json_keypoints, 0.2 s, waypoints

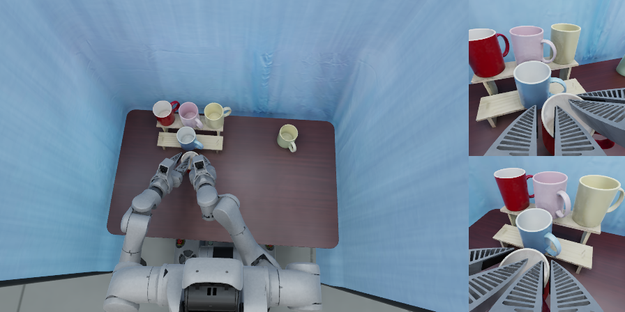R 469 110 132, 70 21 -68, 29 -96 0, 9. L 469 172 129, 75 -29 -60, -35 -94 2, 29. Camera 67 -41 1412, 31 0 -95, 2 -100 1
{"right": {"points": [384.4, 84.9, 213.1, 464.7, 124.4, 131.8, 473.2, 96.2, 131.8]}, "left": {"points": [379.1, 206.8, 201.1, 460.2, 149.5, 129.6, 477.1, 195.0, 128.7]}}

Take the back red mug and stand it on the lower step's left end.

{"right": {"points": [384.5, 84.7, 213.2, 466.1, 119.8, 131.9, 471.8, 100.7, 131.9]}, "left": {"points": [382.5, 206.7, 199.4, 464.3, 150.1, 128.1, 480.8, 194.9, 127.5]}}
